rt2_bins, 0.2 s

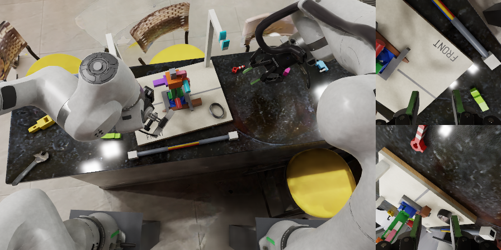R 541 -185 101, -15 68 -71, -63 -62 -46, 36. L 356 160 162, 10 -6 -99, -86 50 -12, 40. Camera 75 5 917, 32 2 -95, 4 -100 -1

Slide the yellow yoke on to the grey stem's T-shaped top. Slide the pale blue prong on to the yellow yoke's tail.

0 131 114 126 123 114 134 135 125 145 126 129 133 143 117
